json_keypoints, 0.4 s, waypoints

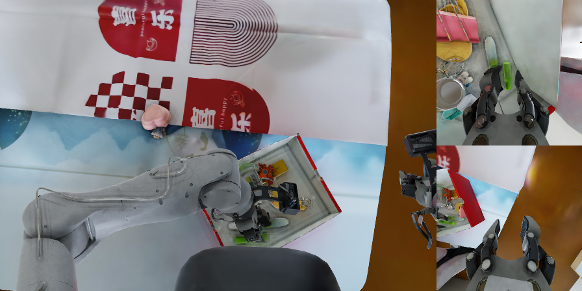R 377 -355 193, 48 15 -87, 29 -96 0, 46. L 235 -58 44, -36 -40 -84, -89 -13 44, 25. Camera 189 32 1287, 19 2 -98, 8 -100 0
{"right": {"points": [319.8, -372.4, 296.5, 367.3, -323.3, 192.5, 386.7, -386.5, 192.5]}, "left": {"points": [278.2, -9.9, 145.4, 214.8, -60.6, 54.2, 254.9, -54.8, 34.3]}}

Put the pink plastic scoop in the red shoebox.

{"right": {"points": [319.9, -372.5, 296.5, 367.6, -323.4, 192.5, 386.8, -386.4, 192.5]}, "left": {"points": [277.4, -9.9, 152.6, 213.1, -60.8, 61.9, 255.0, -54.8, 41.1]}}
